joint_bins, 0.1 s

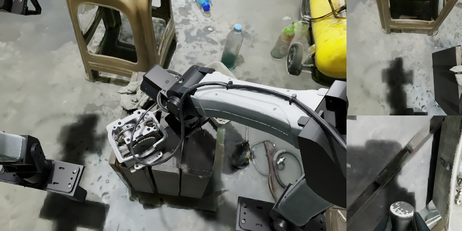R joints 62 97 66 -54 17 13, 191 -58 82, 30 -7 -95, 71 -65 27, 20. L joints 12 78 98 -84 7 11, 280 352 309, 45 -2 -89, -1 -100 2, 98. Camera -113 -74 720, 44 9 -89, 19 -98 -1

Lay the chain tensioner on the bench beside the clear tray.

126 131 123 137 128 124 0 128 128 128 128 128 128 255
